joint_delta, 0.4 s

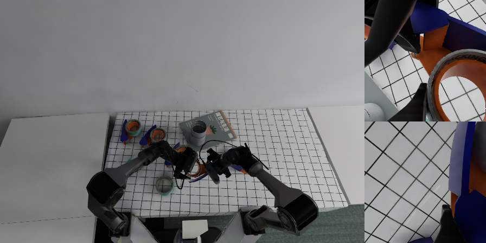R joints 27 79 -49 17 49 -110, 221 -121 150, 14 33 -93, 75 58 32, 42. L joints -41 97 -64 -47 49 113, 213 -32 154, -9 -63 -77, -85 45 -26, 82. Camera -95 20 1066, 52 -1 -85, -1 -100 0

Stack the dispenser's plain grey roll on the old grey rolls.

R500500499501498499458 L498494503498500496459
